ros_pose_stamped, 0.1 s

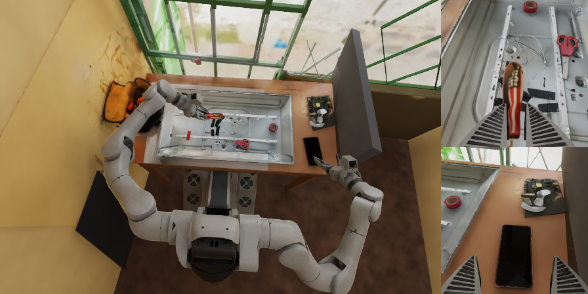R 372 -539 135, 69 12 -71, 17 -99 0, 107. L 586 95 103, 5 -58 -81, -100 -9 -1, 25. Camera 17 -11 1236, 33 2 -95, 6 -100 0
right_pose: {position: {x: 0.3720, y: -0.5390, z: 0.1346}, orientation: {x: -0.922, y: -0.077, z: -0.378, w: 0.031}}
right_gripper: {position: 0.1067}
left_pose: {position: {x: 0.5860, y: 0.0950, z: 0.1033}, orientation: {x: 0.701, y: -0.644, z: 0.227, w: 0.205}}
left_gripper: {position: 0.0249}

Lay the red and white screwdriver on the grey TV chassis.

right_pose: {position: {x: 0.3721, y: -0.5391, z: 0.1346}, orientation: {x: -0.922, y: -0.077, z: -0.378, w: 0.031}}
right_gripper: {position: 0.1083}
left_pose: {position: {x: 0.5845, y: 0.0933, z: 0.0568}, orientation: {x: 0.699, y: -0.647, z: 0.226, w: 0.207}}
left_gripper: {position: 0.0000}
